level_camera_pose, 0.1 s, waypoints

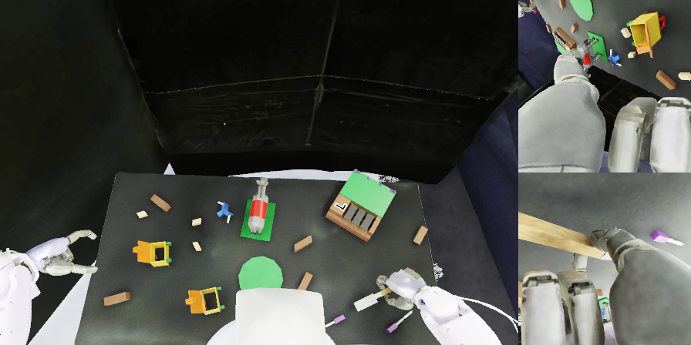R 418 1220 217, -16 99 -4, 22 -1 -97, 15, tips -37 -91 191, -35 -111 191, -18 -81 94, 4 -77 91, 19 -89 78. L -463 1003 271, 62 78 -4, -33 31 89, 95, tips -59 50 196, -60 162 193, -19 77 97, 5 76 97, 19 85 80. Camera 1285, 1 88 48, 100 -1 0
R604805304484599496522499403015t500500500i500500500m500500500r500500500l500500500 L384751318562578496467531589095t500500500i500500500m500500500r500500500l500500500

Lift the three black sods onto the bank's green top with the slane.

R604805304485599495522499402000t500501500i500499500 L413756341580559487480546586095
